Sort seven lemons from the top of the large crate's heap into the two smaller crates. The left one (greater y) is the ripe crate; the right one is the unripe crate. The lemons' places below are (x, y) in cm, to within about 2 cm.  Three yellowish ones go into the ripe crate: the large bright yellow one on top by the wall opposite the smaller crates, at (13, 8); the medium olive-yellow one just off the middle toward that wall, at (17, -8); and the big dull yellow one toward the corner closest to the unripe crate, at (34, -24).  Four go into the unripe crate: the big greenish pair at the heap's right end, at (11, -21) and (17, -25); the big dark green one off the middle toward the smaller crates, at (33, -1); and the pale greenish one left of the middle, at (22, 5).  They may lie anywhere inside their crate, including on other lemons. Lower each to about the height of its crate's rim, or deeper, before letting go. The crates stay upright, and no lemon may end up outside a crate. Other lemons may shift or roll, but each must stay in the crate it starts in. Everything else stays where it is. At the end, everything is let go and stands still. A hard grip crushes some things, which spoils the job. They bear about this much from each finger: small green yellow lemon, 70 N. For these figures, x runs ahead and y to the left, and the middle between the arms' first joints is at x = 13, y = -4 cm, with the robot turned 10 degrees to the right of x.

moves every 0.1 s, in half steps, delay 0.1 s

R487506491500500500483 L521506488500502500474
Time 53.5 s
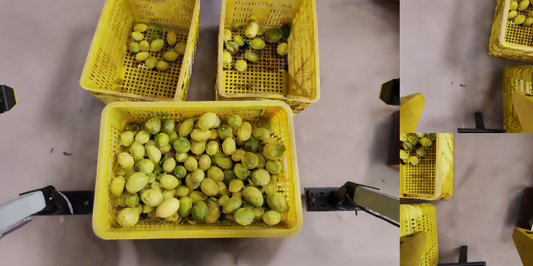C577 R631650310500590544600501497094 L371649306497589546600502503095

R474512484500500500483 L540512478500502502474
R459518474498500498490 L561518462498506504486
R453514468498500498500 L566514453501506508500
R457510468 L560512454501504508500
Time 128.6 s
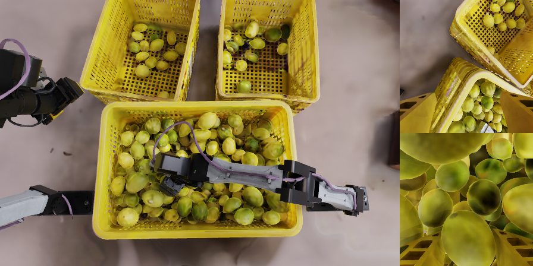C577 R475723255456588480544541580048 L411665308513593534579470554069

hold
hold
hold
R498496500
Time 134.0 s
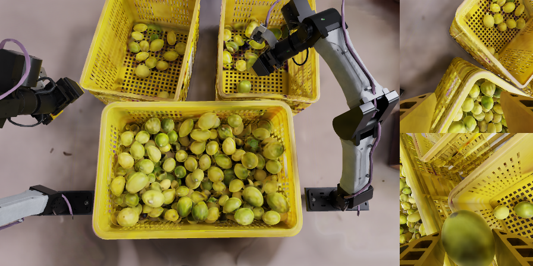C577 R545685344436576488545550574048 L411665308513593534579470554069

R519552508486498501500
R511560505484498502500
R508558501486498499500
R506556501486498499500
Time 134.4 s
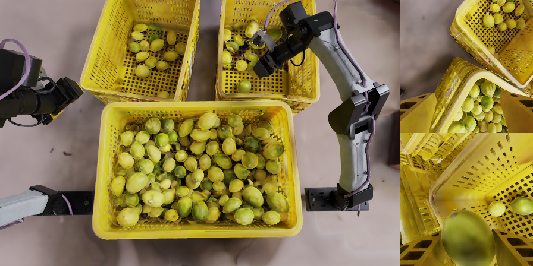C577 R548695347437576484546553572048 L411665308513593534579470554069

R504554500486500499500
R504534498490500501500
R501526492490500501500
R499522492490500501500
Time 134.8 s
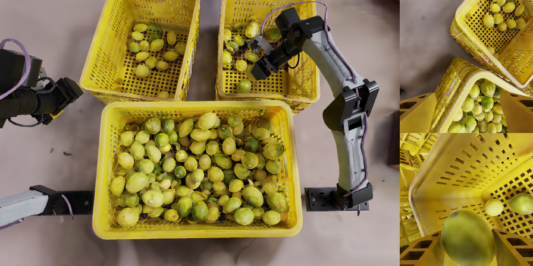C577 R548705348439577480546555569048 L411665308513593534579470554069

R499528488488500499500
R499532488488500499500
R499524488490500499500
R499518488490500499500
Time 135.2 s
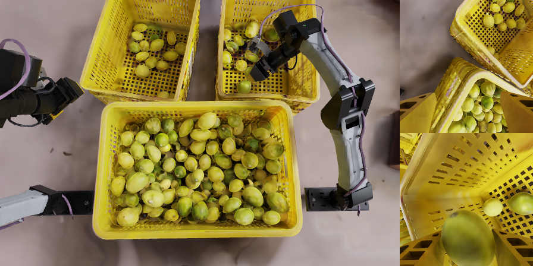C577 R548709348439577479547556568048 L411665308513593534579470554069

R499518488490500499500
R499522488490502499500
R501518488490502499500
R501510488490502499500
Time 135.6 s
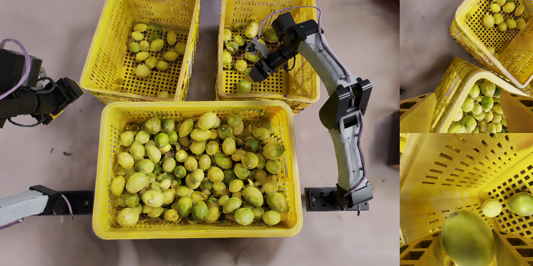C577 R548711349439577478547556568048 L411665308513593534579470554069

R503510486490502499500
R502508484490502499500
R503506486490502499500
R502506484490502499500
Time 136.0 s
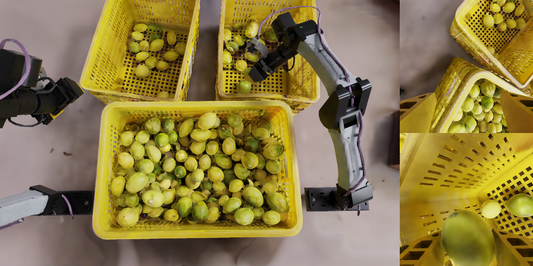C577 R548712349439577479547556568048 L411665308513593534579470554069

R504506483488502499500
R504506483488502499500
R503502486490502499500
R501502488492502499500
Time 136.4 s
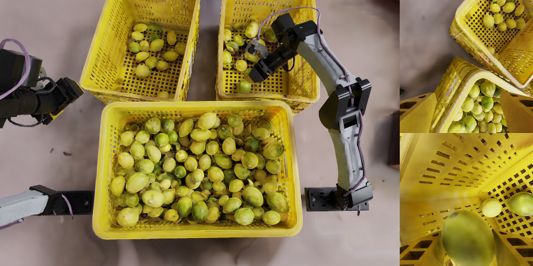C577 R548712348440576477547557567048 L411665308513593534579470554069

R499502492
R500498496
hold
hold
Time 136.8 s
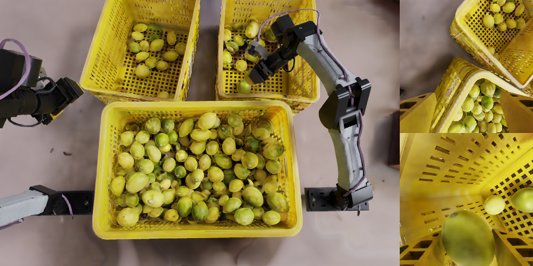C577 R549713347440576475548559565048 L411665308513593534579470554069

hold
hold
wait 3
R498498502502500502515
R500500502502500502515
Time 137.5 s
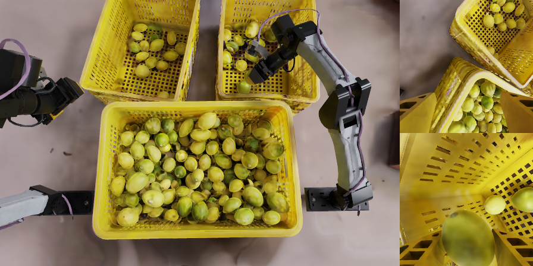C577 R548713347440576475548559564050 L411665308513593534579470554069

R500500502502500500510
hold
hold
hold
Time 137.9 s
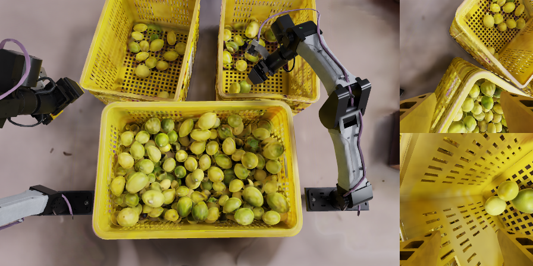C577 R548712347439576475548560565062 L411665308513593534579470554069

R506476499504500502500
R510452499508498503500
R513406489515498507500
R512358479521496510500
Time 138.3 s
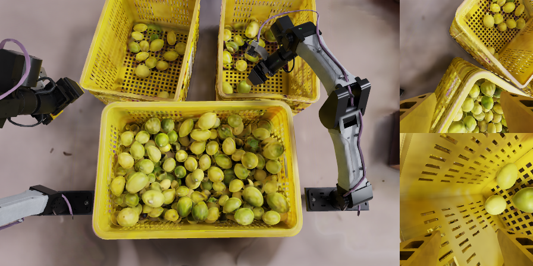C577 R548713346440576475548560564062 L411665308513593534579470554069

R512330455525492508500
R507362465521494508500
R507380445514490503500
R507422433506490495500
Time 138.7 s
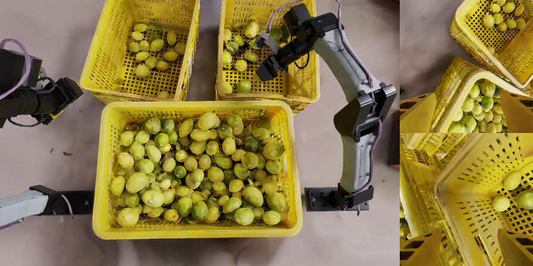C577 R550692343437575482545555571062 L411665308513593534579470554069

R505444411499488490500
R502446401501488488500
R503452427505490491500
R507458429507490491500
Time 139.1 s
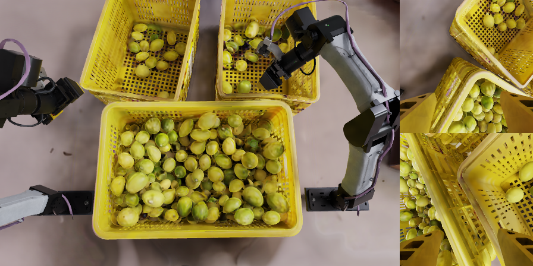C577 R550686332439576477543556571062 L411665308513593534579470554069

R511468427505492487500
R511476412503490486500
R505474433505492487500
R507474431505492489500
